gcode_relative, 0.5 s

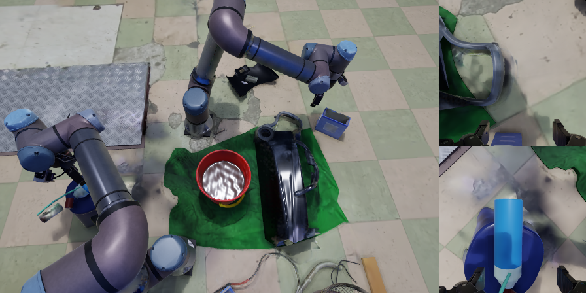R -381 -102 255, 10 -20 -97, 78 -59 21, 87. L 576 430 152, -6 -4 -100, 32 95 -5, 78. Camera 179 -367 1136, -4 45 -89, 100 9 0

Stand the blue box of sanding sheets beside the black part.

T1 G91 G1 X0.0 Y0.0 Z0.0 A0.0 B0.0 C0.0 S87.6
T2 G91 G1 X64.0 Y-36.7 Z-15.0 A-0.1 B-2.2 C-2.4 S77.7
